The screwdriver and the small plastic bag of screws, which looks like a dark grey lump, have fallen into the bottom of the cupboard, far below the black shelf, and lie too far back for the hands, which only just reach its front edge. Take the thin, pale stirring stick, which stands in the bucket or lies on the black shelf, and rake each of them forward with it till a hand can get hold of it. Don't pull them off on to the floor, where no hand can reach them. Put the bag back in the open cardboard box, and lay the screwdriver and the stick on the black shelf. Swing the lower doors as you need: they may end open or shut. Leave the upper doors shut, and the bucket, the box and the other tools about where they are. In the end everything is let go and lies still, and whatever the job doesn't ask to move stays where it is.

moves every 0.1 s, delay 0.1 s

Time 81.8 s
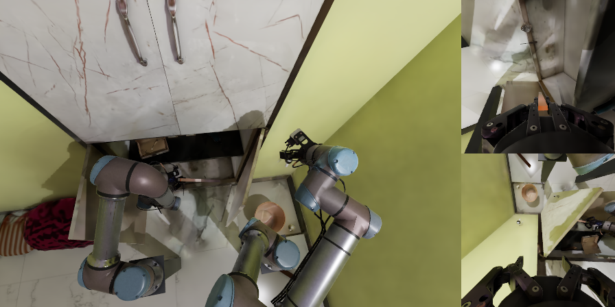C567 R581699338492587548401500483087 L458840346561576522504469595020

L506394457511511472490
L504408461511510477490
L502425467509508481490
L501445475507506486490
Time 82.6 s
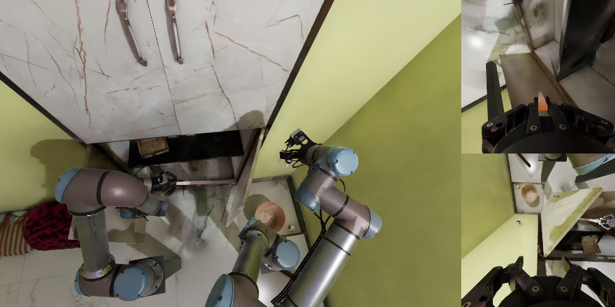C567 R581699338492587548401500483087 L460807332582552521505456590020

L500497499
hold
hold
hold
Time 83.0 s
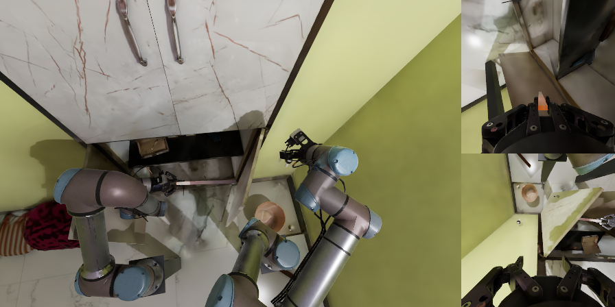C567 R581699338492587548401500483087 L460806332583552521505456589020

L500502504499499500490
L501506517496498499490
L501512536493497497490
L502519558488495494490
L502524578485494492490
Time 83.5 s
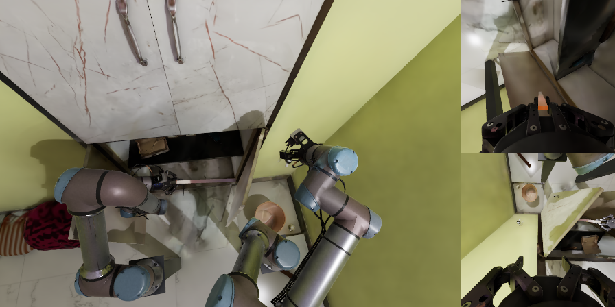C567 R581699338492587548401500483087 L460807337584551521503459591020

L501528595481492490490
L499529605479492488490
L497529610477491488490
L495527609477491487490
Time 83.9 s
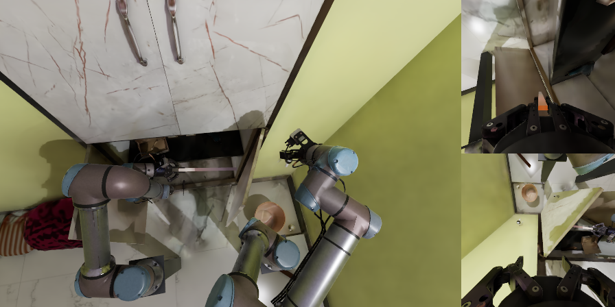C567 R581699338492587548401500483087 L460814360587547519494473596020

L493524603478491488490
L493520591480492489490
L493516575483494491490
L494511555487495493490
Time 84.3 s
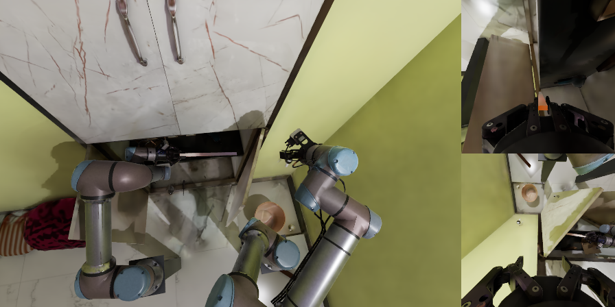C567 R581699338492587548401500483087 L459819384590541517485492599020

L496508535491497496490
L497505520494498498490
L499503510497499499490
L500503505
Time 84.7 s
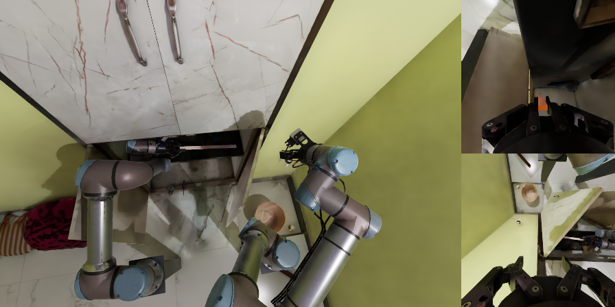C567 R581699338492587548401500483087 L458820393591539516483499598020

L500502502
L500502501
hold
hold
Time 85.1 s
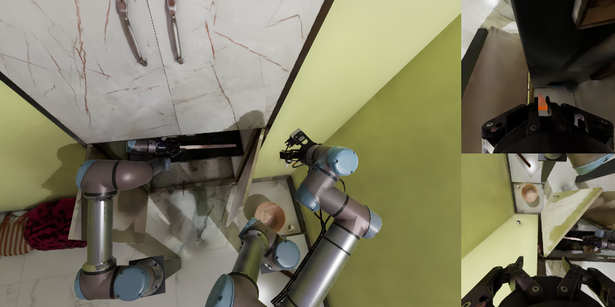C567 R581699338492587548401500483087 L458821393591539516482500598020

L500506500
L500510500
L500516500
L500519500
L500518500
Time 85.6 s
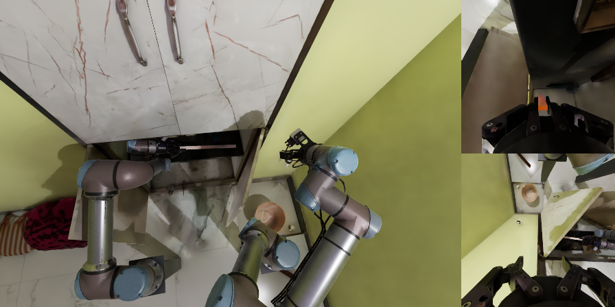C567 R581699338492587548401500483087 L458824393591539516482500598020

L500519500
L500520500500500501490
L500517500
L498518500499500505490
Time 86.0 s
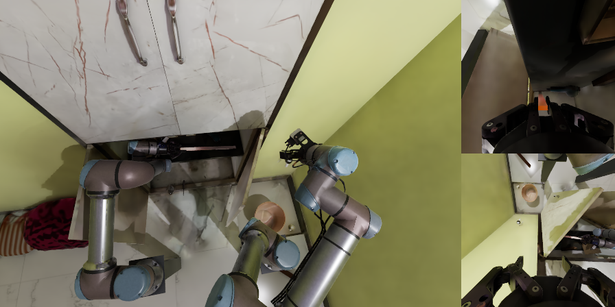C567 R581699338492587548401500483087 L458828393590539516482500598020

L497519499499500508490
L497517499499500508490
L497518499498500510490
L497518499498501511490
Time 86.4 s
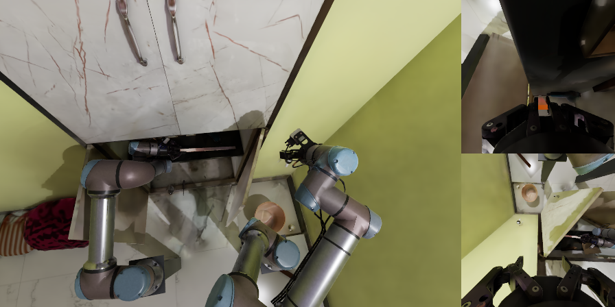C567 R581699338492587548401500483087 L457833393588544516482501598020

L497516499499501510490
L497517499499501510490
L497519499499500510490
L497516499499500509490
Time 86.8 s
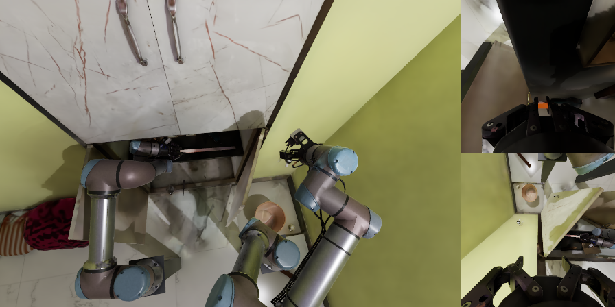C567 R581699338492587548401500483087 L456838393584552515482500598020

L498518499499500509490
L498518499499500508490
L498516500499500507490
L498516500499500507490
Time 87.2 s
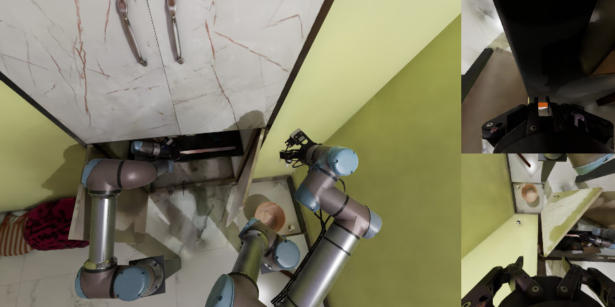C567 R581699338492587548401500483087 L455842393580558515482500598020

L499517499499501506490
L499515499499501506490
L499512499500501504490
L500507500
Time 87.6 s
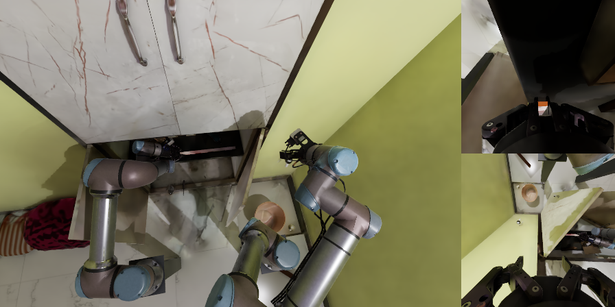C567 R581699338492587548401500483087 L455846393578561514482500598020

L500504500500500502517
L500502500500500501517
L500501500500500501517
L501500500500500500517
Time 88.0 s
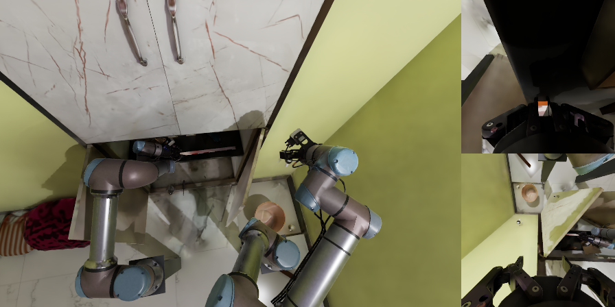C567 R581699338492587548401500483087 L455847393577563514482500598020

L501500500500500500516
hold
hold
hold
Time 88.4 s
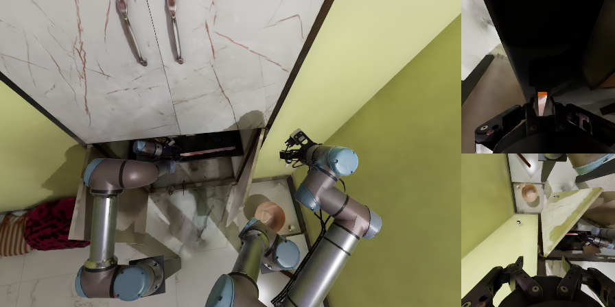C567 R581699338492587548401500483087 L455847393577563514482500598036

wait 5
L500496499500500500518
L500492498500500500518
L500487498500500500537
L500482498500500500537
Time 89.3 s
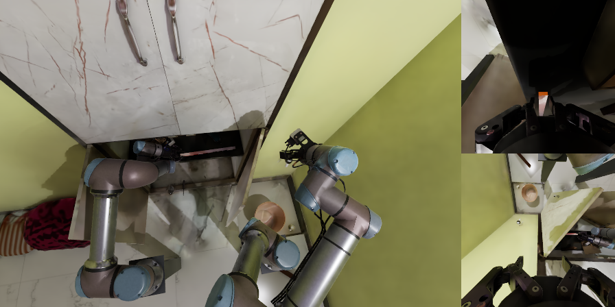C567 R581699338492587548401500483087 L455846392577563514482500598044

L500479498500500500540
L500479498500500500534
L500479498500500500526
L500479498500500500515
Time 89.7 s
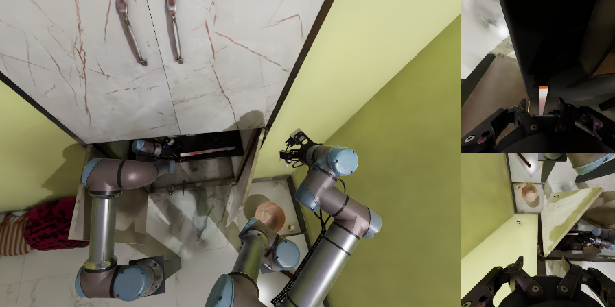C567 R581699338492587548401500483087 L455843392577563513482500598076

L500484499500500500510
L500488500
L500493500
L500495500
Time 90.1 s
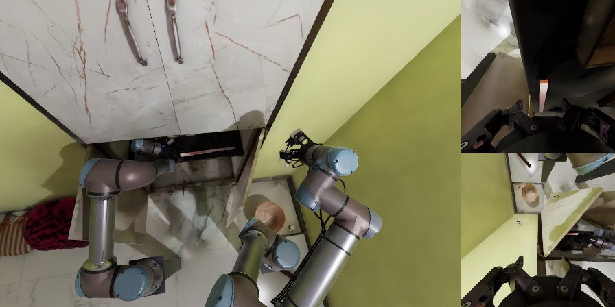C567 R581699338492587548401500483087 L455839391577563513482501598088

L500497500
L500497501
L500498501
hold
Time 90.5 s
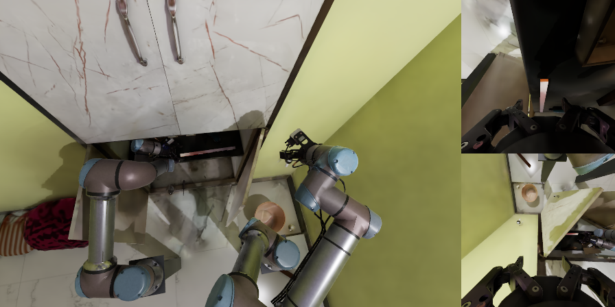C567 R581699338492587548401500483087 L455838391577563513482501598088

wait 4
L505500491498500501500
L516499466493500503500
L529498432487500506500
L536497400481500509500
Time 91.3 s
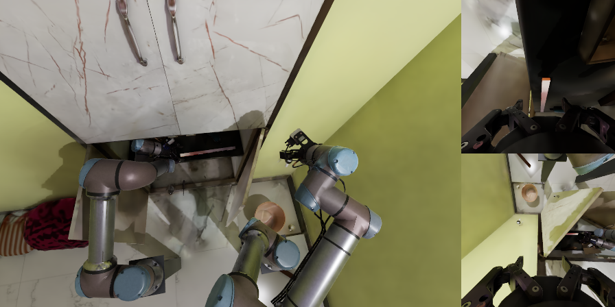C567 R581699338492587548401500483087 L457838387576564511482503598088

L536496385479500511500
L529496395482500510500
L518496423487500508500
L510498451492500505500
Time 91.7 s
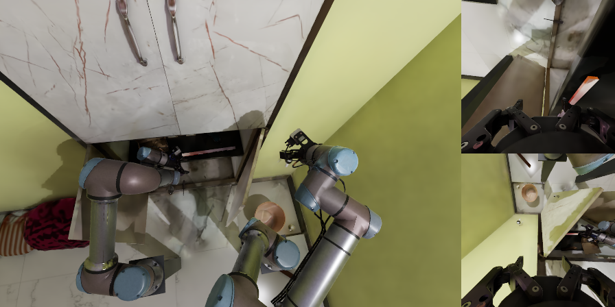C567 R581699338492587548401500483087 L466837362570571500482518597088

L504499473496500503500
L502500487
L501500494
L500500497
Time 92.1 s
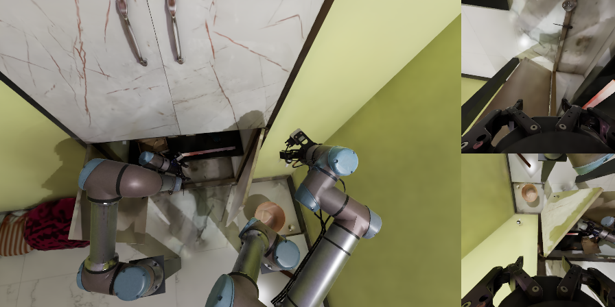C567 R581699338492587548401500483087 L467836356568573498481520596088

hold
hold
hold
hold
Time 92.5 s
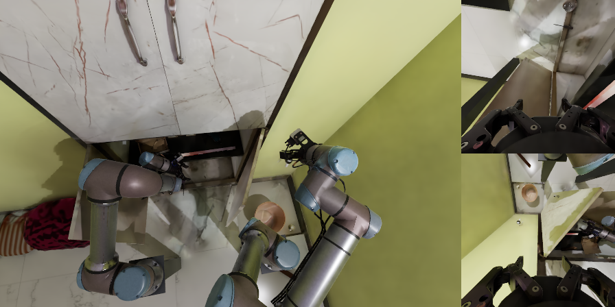C567 R581699338492587548401500483087 L467836355568573498481521596088

L500517496496499503500
L498561482487495511500
L493618459475490523500
L493611461477491521500
L483646438471488531500
L484612450478491525500
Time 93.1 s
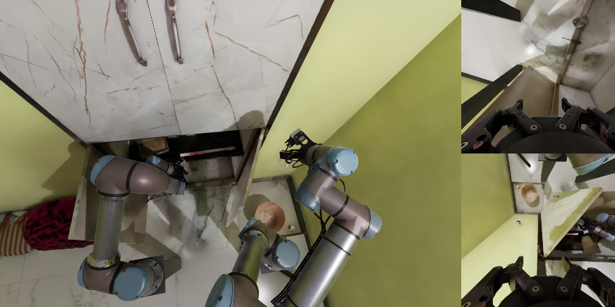C567 R581699338492587548401500483087 L465860347556582489470533590088

L473633431475489533500
L477600445482492525500
L470607434481491529500
L470590441485493526500
